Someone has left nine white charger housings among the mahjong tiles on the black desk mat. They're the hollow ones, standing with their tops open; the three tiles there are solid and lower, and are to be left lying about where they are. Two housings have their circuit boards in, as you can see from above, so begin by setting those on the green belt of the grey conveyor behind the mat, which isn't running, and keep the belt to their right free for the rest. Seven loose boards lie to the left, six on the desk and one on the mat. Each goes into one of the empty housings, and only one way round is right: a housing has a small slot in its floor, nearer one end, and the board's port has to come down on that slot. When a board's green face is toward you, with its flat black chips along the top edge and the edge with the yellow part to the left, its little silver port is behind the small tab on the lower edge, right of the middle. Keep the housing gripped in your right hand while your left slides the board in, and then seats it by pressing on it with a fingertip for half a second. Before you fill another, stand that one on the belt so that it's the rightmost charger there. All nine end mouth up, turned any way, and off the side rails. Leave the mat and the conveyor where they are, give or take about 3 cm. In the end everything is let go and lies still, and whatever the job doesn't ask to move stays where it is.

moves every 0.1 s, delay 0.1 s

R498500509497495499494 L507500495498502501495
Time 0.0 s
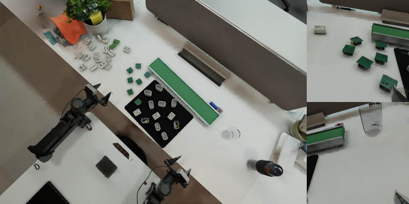C576 R547741226574524564560521423088 L430739332562521575578484440088

R496500518494490499494 L514501490497505502495
R495498525493487498490 L521500485496507504489
R495494527494486497492 L525500482495508505491
R496494529494485497488 L529500479495510506487
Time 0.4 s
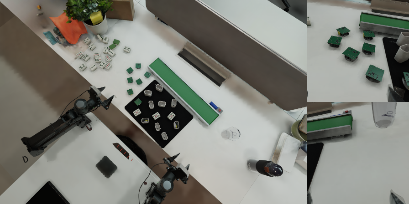C576 R545745233564533569569514429075 L439742324569531565571485431076

R496495530493485497492 L531501479495510507490
R495496533493483497487 L532501478496511507486
R494497535493481497490 L533500478497511507490
R493498538493479497483 L535501475496513507486
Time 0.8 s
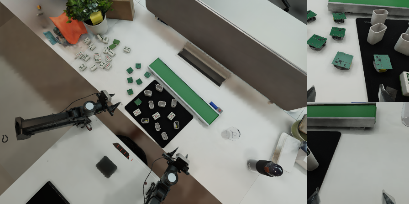C576 R543747243549543576582507444058 L451745314574545549560488421059

R493499540493477497488 L537502472495515508490
R491502542492475498490 L537503470496516509489
R489505543491474499495 L537505470498517511493
R488506545492472500500 L537507470499517512500
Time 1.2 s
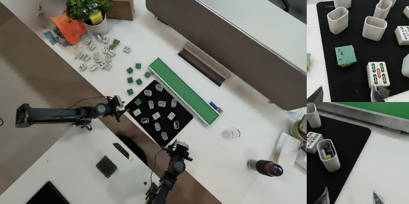C576 R540749259525552581595501470043 L464748303575559530543491410045

R488507546494471501500 L537508468499517513500
R489505539496476501500 L537508467500518514500
R490503530498480501500 L538508468501519514500
R494501516499489501500 L530506474502515511500
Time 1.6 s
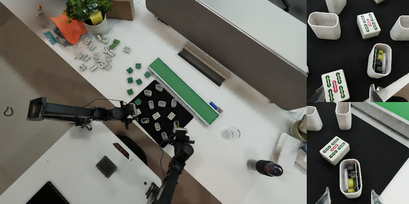C576 R538752273499558581600502500042 L480751290568572512522496403044

R498499506500496500500 L521505480502512508500
R499498502 L510502492502506504500
R500498502 L504499500502501501500
R500498501 L501498503
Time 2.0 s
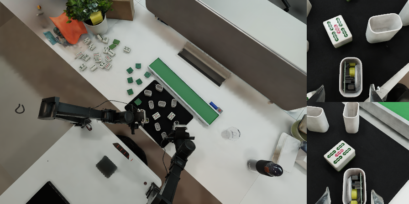C576 R537752275497559581600502502042 L485752286564576507513498401044

R500498501 L501497503
R500498501 L501498502
R499498501 L501498502
R499498501 L500498502
R500498501 L500498502
R500498501 L500498502
R500498501 L500498502
R499497501 L500498502
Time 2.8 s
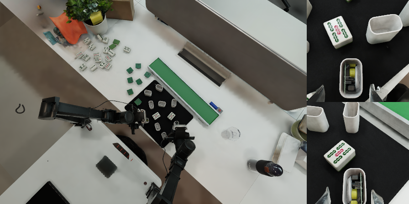C576 R537752275497559581600502502042 L486752286564576508513499401044

R499498501 L500498502
R500498501
R500498501
R499498501
R499498501 L505504500500499499500
R500498501 L509510500501498498500
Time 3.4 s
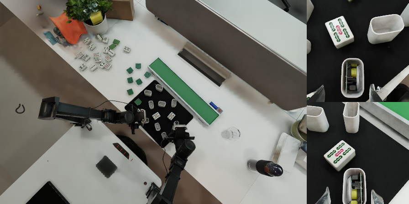C576 R537752275497559581600502503042 L486752286564576508514499401044

R500498501 L511516498500500498500
R499498501 L510519497499502499500
R499498501 L508519497
R500498501 L508518498
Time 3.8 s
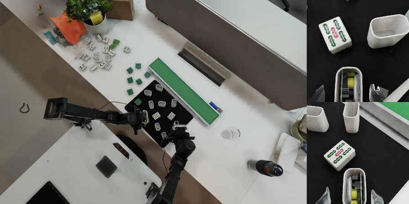C576 R537752275497559581600502503042 L490759285565576508513499401044

R500498501 L504512500499500500472
R499498501 L500506500500499501472
R499498501 L499503500500500500485
R500498501 L498503501500500500490
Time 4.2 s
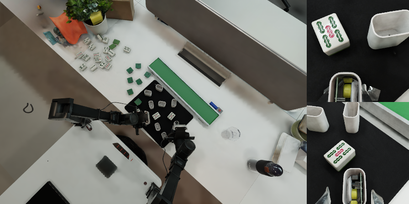C576 R537752275497559581600502503042 L490761286564576509514500401027

R500498501 L498491500499500501490
R499498501 L497479500499500502490
R499498501 L501467513
R500498501 L505463524
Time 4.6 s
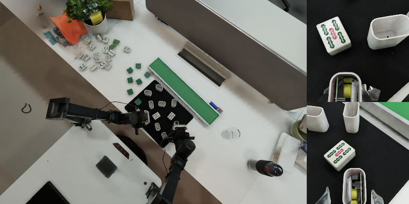C576 R537752275497559581600502503042 L491754287564577508514499401027

R500498501 L509471546499498501490
R499498501 L512479559499498501490
R499498501 L513486568500497501490
R500498501 L514488567500498501490
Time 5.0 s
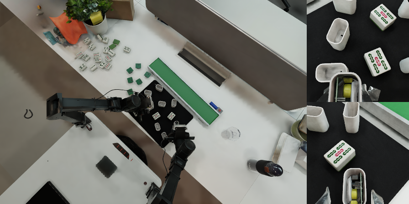C576 R537752275497559581600502503042 L496744310563577513521499402027

R500498501 L516490566499499500490
R500498501 L517491567499499500490
R499498501 L516496565499498500490
R499498501 L515498562499498500490
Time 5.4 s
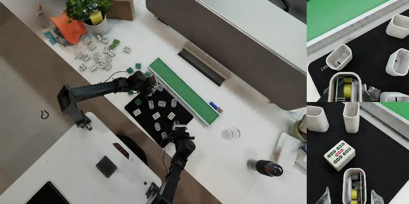C576 R537752275497559581600502503042 L502740338562577517527499404027

R499498501 L514501557499499500490
R500498501 L514503554499499500490
R500498501 L513504548499499500490
L511504544499499500490
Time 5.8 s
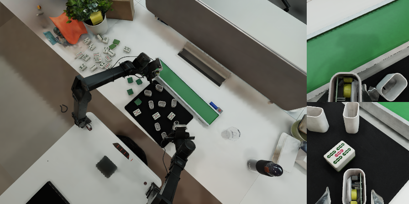C576 R537752275497559581600502503042 L508741362561577520531500405027

L510509537499499499490
L509514532
L507521519500500499490
L505524509501500498490
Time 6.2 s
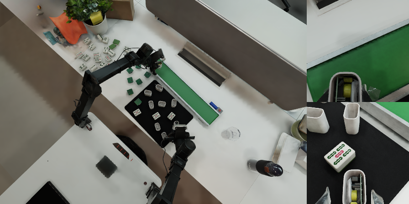C576 R537751275496558581600502503042 L510747375560577521534500406027

L504514503501500498490
L503506500
hold
L502499499
